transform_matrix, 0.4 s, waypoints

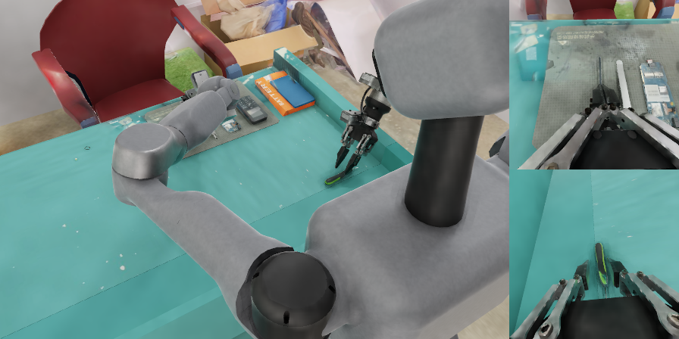R 393 -228 38, -19 63 -75, 98 5 -21, 35. L 763 31 21, 65 -1 -76, -1 -100 0, 3. Camera -210 388 877, 61 -35 -71, -50 -87 0
right matrix: 0.094 0.977 -0.190 0.393 0.775 0.048 0.630 -0.228 0.625 -0.206 -0.753 0.038; gripper: 0.035
left matrix: 0.763 -0.010 0.646 0.763 -0.009 -1.000 -0.005 0.031 0.646 -0.002 -0.763 0.021; gripper: 0.003

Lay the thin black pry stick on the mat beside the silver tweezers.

right matrix: 0.094 0.977 -0.192 0.393 0.775 0.049 0.630 -0.228 0.625 -0.208 -0.753 0.038; gripper: 0.034
left matrix: 0.763 -0.012 0.646 0.763 -0.012 -1.000 -0.004 0.031 0.646 -0.004 -0.763 0.015; gripper: 0.000
